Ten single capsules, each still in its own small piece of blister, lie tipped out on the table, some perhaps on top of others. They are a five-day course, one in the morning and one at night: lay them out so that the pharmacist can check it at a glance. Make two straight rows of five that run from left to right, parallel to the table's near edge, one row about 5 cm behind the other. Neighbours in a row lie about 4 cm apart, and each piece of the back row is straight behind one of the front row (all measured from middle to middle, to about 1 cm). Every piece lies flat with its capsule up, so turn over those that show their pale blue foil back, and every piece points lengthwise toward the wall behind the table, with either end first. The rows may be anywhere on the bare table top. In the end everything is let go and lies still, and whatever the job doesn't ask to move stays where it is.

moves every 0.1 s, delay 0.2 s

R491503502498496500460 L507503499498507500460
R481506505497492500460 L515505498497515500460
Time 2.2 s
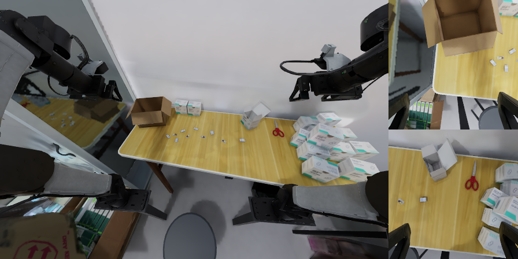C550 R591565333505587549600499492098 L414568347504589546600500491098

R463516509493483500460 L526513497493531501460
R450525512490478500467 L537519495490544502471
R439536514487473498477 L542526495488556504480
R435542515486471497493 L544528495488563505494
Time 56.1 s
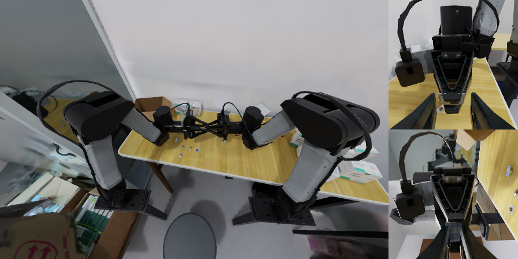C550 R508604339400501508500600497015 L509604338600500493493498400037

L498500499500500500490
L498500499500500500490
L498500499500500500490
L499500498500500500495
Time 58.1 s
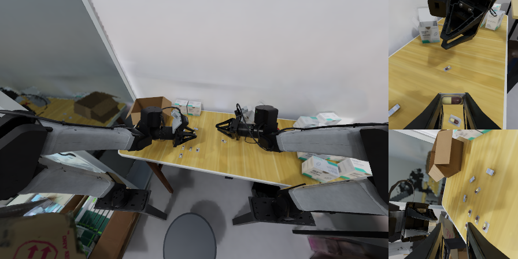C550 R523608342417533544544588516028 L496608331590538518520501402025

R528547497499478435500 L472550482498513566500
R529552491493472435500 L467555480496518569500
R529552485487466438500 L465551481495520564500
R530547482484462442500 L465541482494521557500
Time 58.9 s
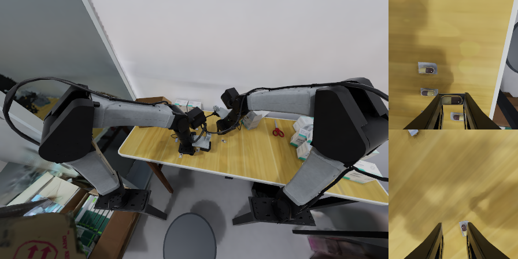C550 R529628349477596516582510556028 L491633323514599502485504401025

R519509481489486484500 L491510499500503507500
R515503485492492490500 L494505500500502504500
R511501487494495494500 L494504499499502504500
R508500490495497496500 L494504498499501504500
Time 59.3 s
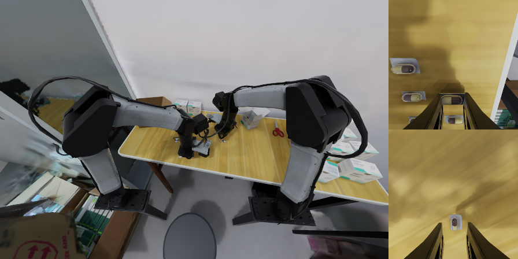C550 R532633347496600503570501571028 L487638322503600500481500402025

R506500491496498496500 L494504498499501504500
R506501492496499497500 L494504498499501504500
R505501493497499497500 L494504498499501504500
R503501495498500498500 L495503498499501504500
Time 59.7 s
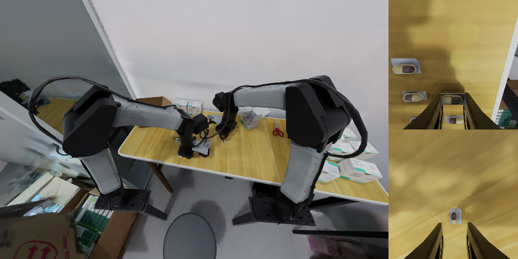C550 R534633346498600501568500573028 L487639322503600500480501402025

R501501497 L497501498
L499499499
L501498500
L502498501
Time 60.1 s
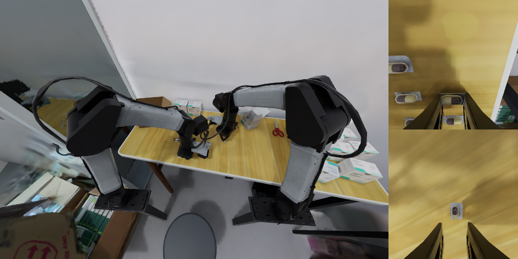C550 R535633344501600499568501574028 L486640322499600499479499402025

L503498501
L503498502
L503498502
L502499501
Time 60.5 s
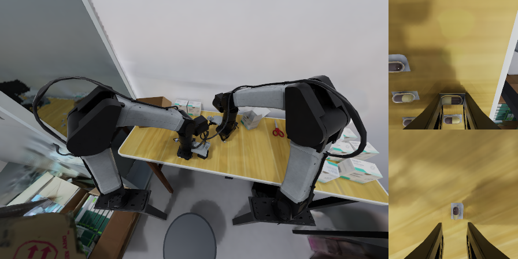C550 R535633344501600499568501574028 L485640322498600499479498402025

hold
hold
hold
L500500500500500499518
L500500500500500499517
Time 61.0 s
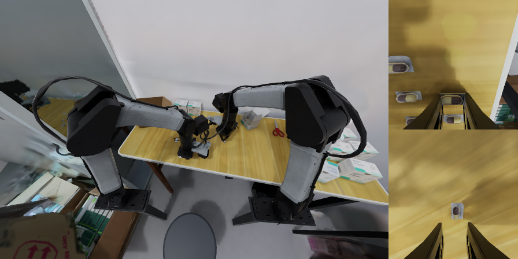C550 R535633344501600499568501574028 L486639322499600499479499402025

L500490500500500499511
L500479500
R500502502 L496468506500484499500
R500503503500501500500 L493460512501468499500
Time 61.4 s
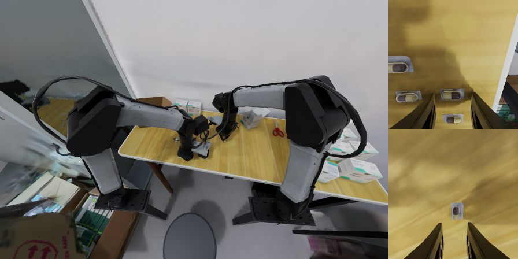C550 R534633344501600499568501573028 L486639322498600499479499402040

R500507503 L484463521501450499500
R500509504 L475471529500438499500
R500510504 L468482534499431500500
R501512502 L468487536499428500500
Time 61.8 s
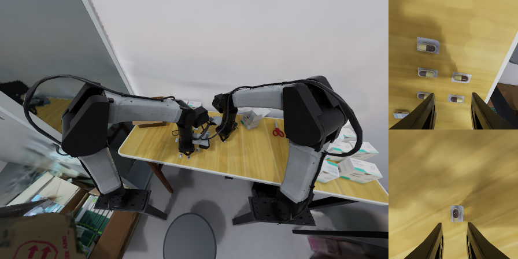C550 R534635345501600498568501573028 L485631326499600500506500400040

R502512500 L471493536500428499500
R503513498 L473499536500427499500
R503510498 L477508530499433500500
R503508498 L481513526498438500500
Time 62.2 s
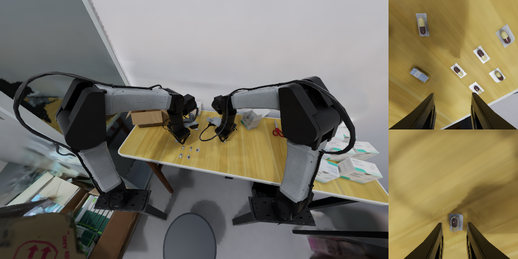C550 R534637345500600499568500573028 L476627339500600500568500427040

R503505498 L489514517499451500500
R502504498 L494512513501461499500
R503503498 L499507509502474499500
R503502498 L499505506501484499500
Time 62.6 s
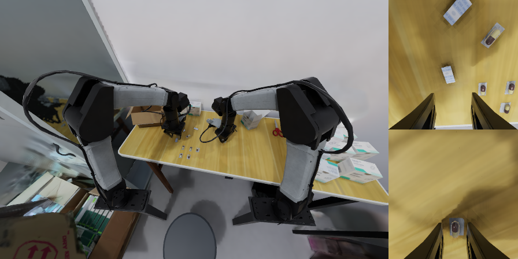C550 R534639345500600499568500573028 L470631346498600498597501474040

R503502498 L498504503500490499500
R503502498 L497504502500493499500
R503502498 L497504502500495500500
R502501498 L497504501499496500500
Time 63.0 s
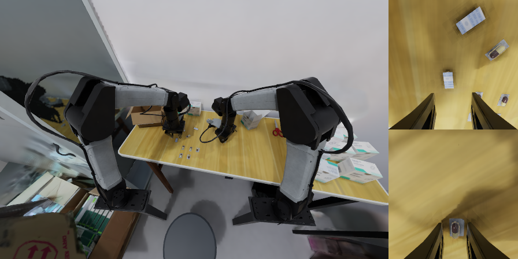C550 R534639345500600499568500573028 L471631348499600500599501488040

L497504500499497500500
L497503499
L498502499
hold
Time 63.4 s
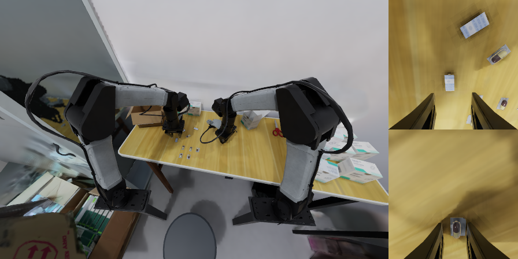C550 R534640344501600498568501573028 L470632348500600500600500492040

hold
hold
R500500501500501500494 L500500499500500500494
R500500501500501501494 L500500499500500500494
R500500501500500500488 L500500500500500500493
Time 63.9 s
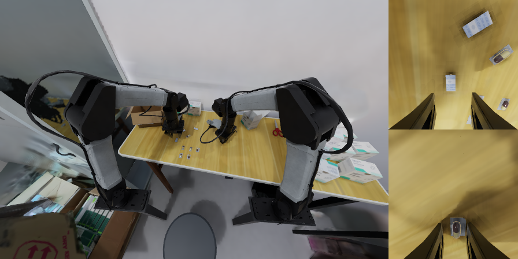C550 R534640344501600498568501573027 L470632348500600500600500493040

R499500500500500500488
R499500500500500500490
R500500500500500500493
R500490501500500500494
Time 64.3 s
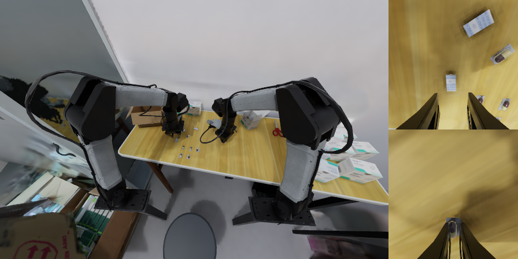C550 R534640344501600498569501573012 L470632348499600499600500493033

R501481501500500500495
R493469497500512500495 L499500501
R485460494501524500495 L498501502
R473463486501538500504 L499505503
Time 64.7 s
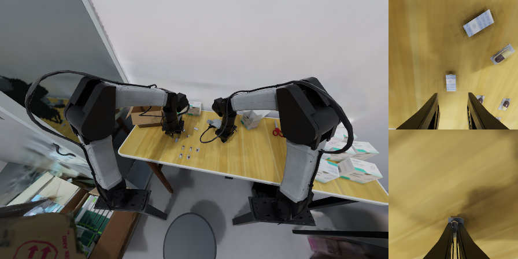C550 R534639344501600497569502572008 L470632348499600499600500493033

R462468477502546501500 L500510503
R456479471501552501500 L500515502
R455486471501556501500 L499518501
R457493476501555501500 L499516500
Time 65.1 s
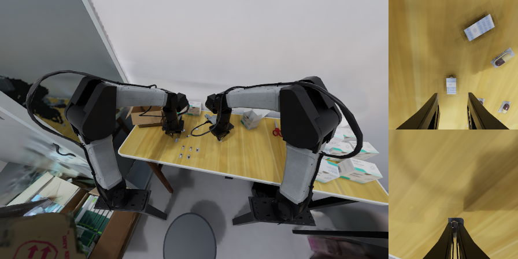C550 R526632340501600497589500546008 L470633349500600500600500493033

R458500480502553501500 L499514500
R468513485501541501500 L500510500
R476525490500531501500 L500508500
R486526497500519501500 L500505500
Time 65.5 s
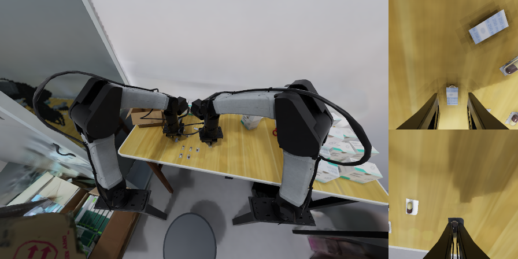C550 R512631332501600498600499500008 L469638348499600499600501493033

R493525499500512501500 L499504500
R495515500501506501500 L499503500
R495508499 L499503499
R496503499 L499503499
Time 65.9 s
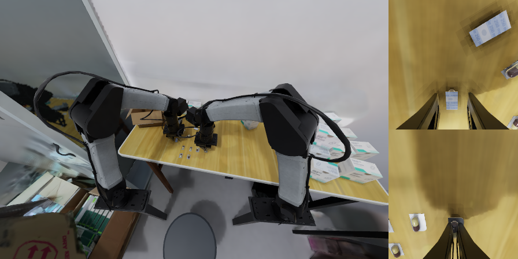C550 R508638330501600498598498480008 L469639349500600500600500493033

R497502498 L499502499
R498502497 L499502499
R498502497 L499502499
R499501497
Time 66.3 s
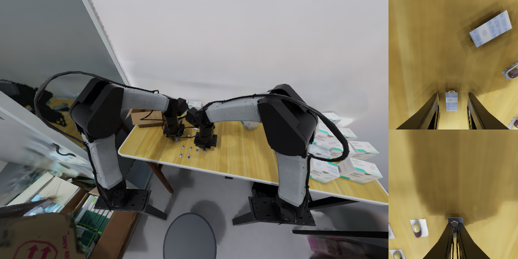C550 R508639331500600499598500478008 L469639348500600500600500493033

R500501498
hold
hold
hold
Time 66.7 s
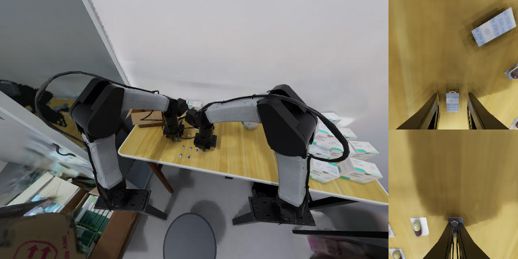C550 R507640330500600499598499478008 L469640348500600499600500493033

R500500500500500500540 L500500500500501500494
R500500500500500500540 L500500500500501500494
R500500500500500500525 L500500500500500500488
L500499500500500500488
L500500500500500500488
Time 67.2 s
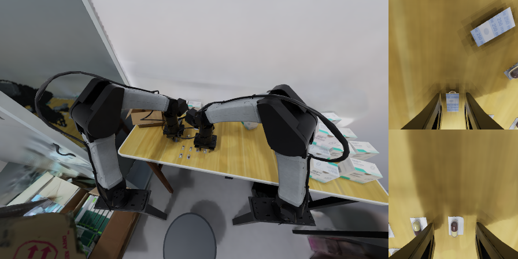C550 R507640330500600499598499478046 L469640348500600500600500493025

L500500500500500500490
R500488500 L500488500500500500492
R500475500 L500475500500500500494
R499460501502498507500 L502461500504496493495
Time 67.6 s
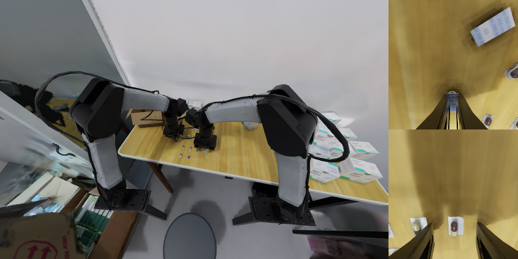C550 R507640330500600499598499478047 L469640348500600499600500492011

R497446503506496516500 L505448502509492486495
R498443505512493528500 L509445501515486474504
R499446507516490536500 L512449499517481466500
R498462513522486541500 L519462498517480456500
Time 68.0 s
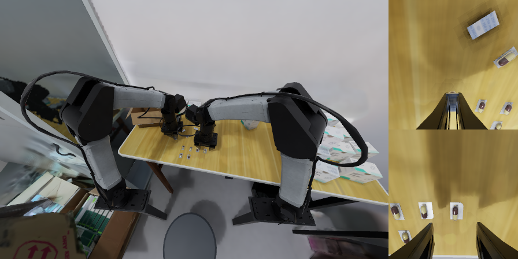C550 R507632329494600500598506481047 L469632348506600503600494496011

R492473519528482544500 L528468503518480450500
R485475523537476546500 L536471507517484444500
R480467528545472547500 L543468512517487441500
R476453532553469545500 L546457514515494440500
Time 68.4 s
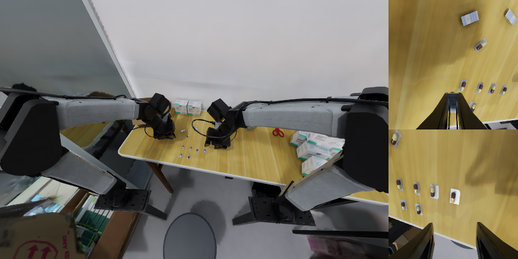C550 R513626327461591512591540492048 L468626342538591518590459513011

R475441534559467542500 L547446513513500441500
R475434532564466538500 L547435512512508444500
R477432528567465534500 L546433508511513447500
R478437522569465529500 L544439501508521454500
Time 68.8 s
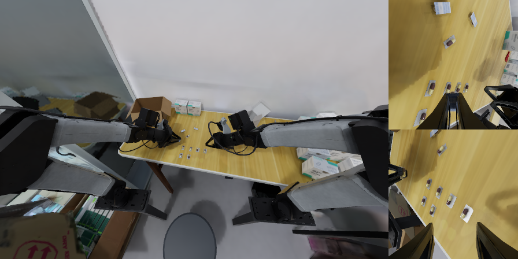C550 R512625331427563527569566530048 L477625341574561528558421521011

R479441516570465525500 L540442495508526458500
R479444510567468522500 L535443493511527465500
R480447505564471519500 L531444492514527470500
R482449504555477516500 L526446494516523476500
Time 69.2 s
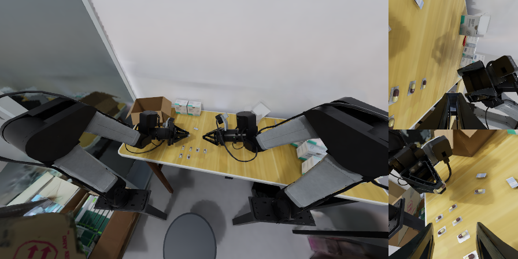C550 R507618338407528525537552577048 L488618342595527516524405519011

R486455503547482514500 L521453493516520481500
R492465501534488510500 L513464491513514488500
R496475500523492507500 L509473491510510492500
R499480500515496505500 L506479493508507494500
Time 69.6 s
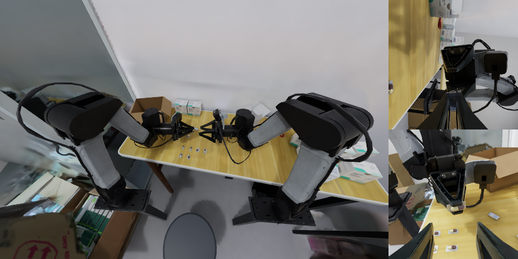C550 R502610340401508512513519597048 L494609342600507500507401510011

R500483502512498504500 L505482496507505495500
R500486503510499503500 L505484497507504496500
R501488504509499502500 L505486498506503497500
R500490503507499502500 L504488498505502497500
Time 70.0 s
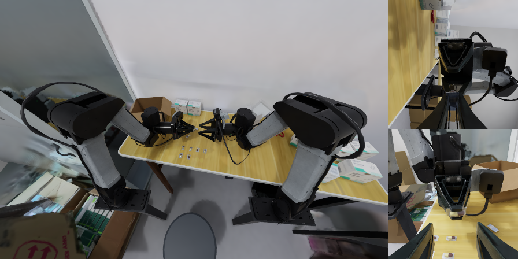C550 R501607339400504508509509599048 L495607341600503496504400507011

R500493502504499501500 L502491499504501498500
R501496501 L501494500
R501499501 L500496500
R501499502 L500497500
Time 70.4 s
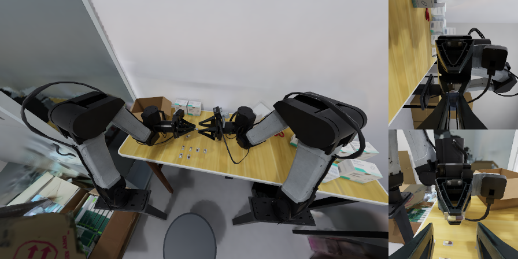C550 R500605340400501507507503600048 L496604340600501494501400503011

R501499502
hold
hold
hold
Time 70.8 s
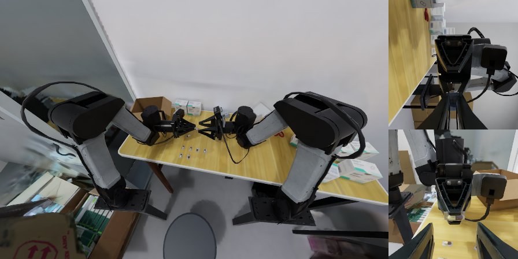C550 R501604340400501507507502600048 L496604340600501493501400502011

hold
hold
hold
hold
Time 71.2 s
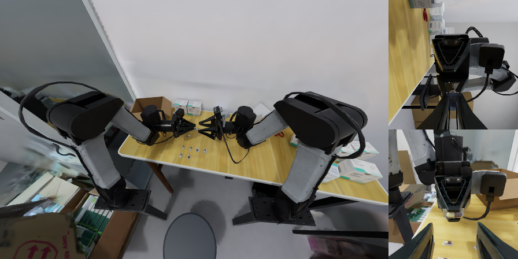C550 R501605340400502507507503600048 L496603340600501493501400501011

hold
hold
R491497502
R482495503
R480496502
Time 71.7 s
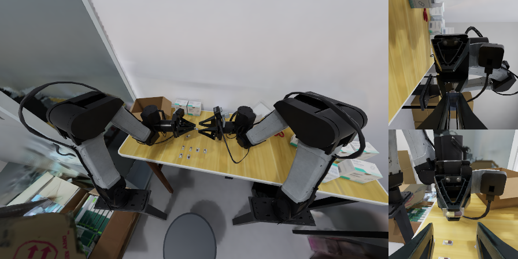C550 R501605340400502507507503600048 L496603340600501493501400501011

R481500498
R488505497
R493506499
R496506500
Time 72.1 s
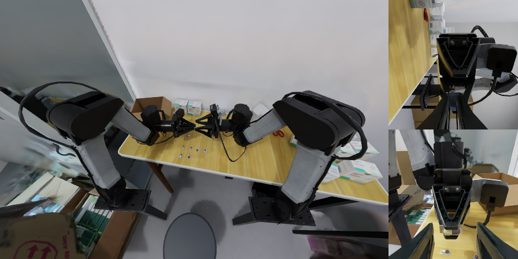C550 R496602341400501506506501600048 L496603340600501493501400502011

R496505499
R496505499
R498505499
R499505500
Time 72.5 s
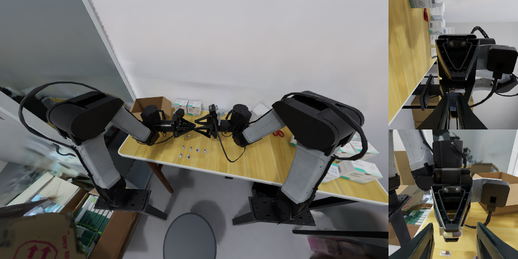C550 R496602341400501507507501600048 L496603340600501493501400501011

R500505500
R500504500
hold
hold
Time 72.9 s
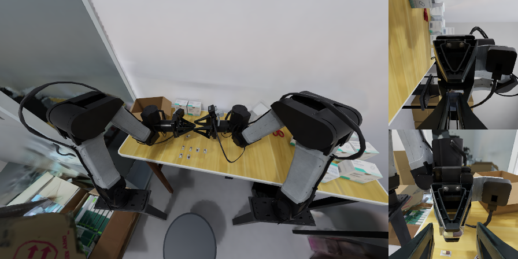C550 R495603341400502507507502600048 L496603340600501493501400501011

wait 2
R499500498500500500495
R498500496500500500495
R498500496500500500493
R499500497500500500493
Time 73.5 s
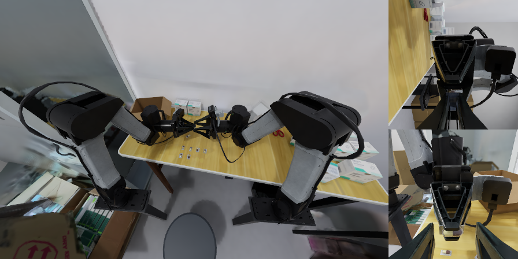C550 R495604341400502507507502600045 L496603340600501493501400501011

R500500498500500500493
R501500499500501500493
R501500499500501500493
R501500499500500500493
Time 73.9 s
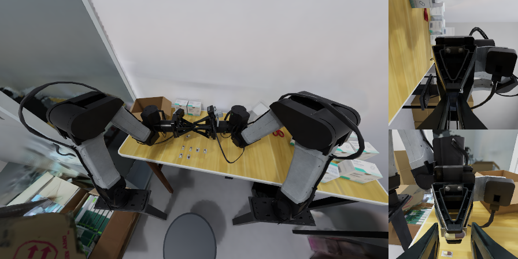C550 R494604340400502507507502600035 L496603340600501493501400502011

R501500498500500500493
R501500498500500500493
R501500498500500501493
R501499499500500501493
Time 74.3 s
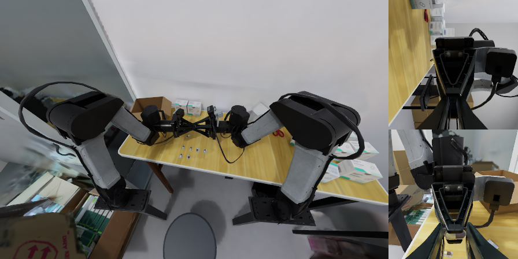C550 R494604341400502507507503600026 L496603340600501494501400502011

R500499499500500500495
R500499499501500500495
R500499499501500500506
L500500500500501500524
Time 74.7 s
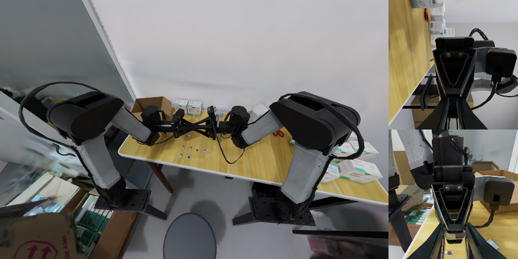C550 R494604340400502508508503600025 L496604340600501494501400502011

L501500500500501500524
R508499499500500500500 L492500501500500500515
R516498499500501500500 L484500501500499500500
R522500498495507496500 L476503505504490505500
